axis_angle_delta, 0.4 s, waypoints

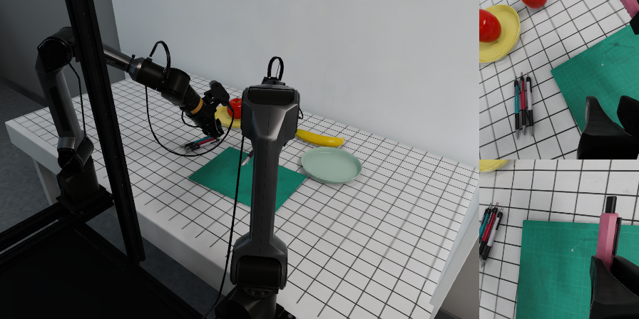R 400 -13 111, 34 37 -87, 16 -93 -33, 13. L 317 85 150, 63 -4 -77, -36 -90 -25, 24. Camera -351 -530 668, 64 51 -56, 63 -78 1

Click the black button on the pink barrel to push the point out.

right position: 0.9 -4.2 0.8; rotation: -0.19 -0.40 0.90 41.1; gripper: 0.0
left position: 4.5 -3.7 1.3; rotation: -0.85 0.51 0.15 43.8; gripper: 2.4
